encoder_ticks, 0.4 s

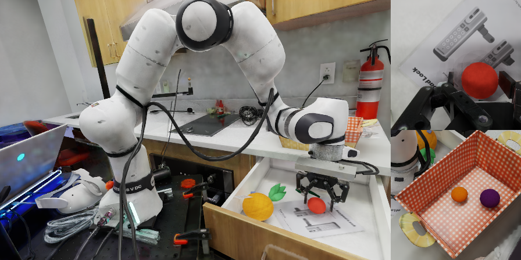R joints -4 39 6 -111 -16 143 -40, 586 22 68, -9 -9 -99, -82 58 2, 67. Camera 275 -532 527, -10 95 -28, 99 7 -12
2008,2486,2122,787,1867,3679,1590,67

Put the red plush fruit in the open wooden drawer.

2021,2483,2107,778,1866,3699,1594,66
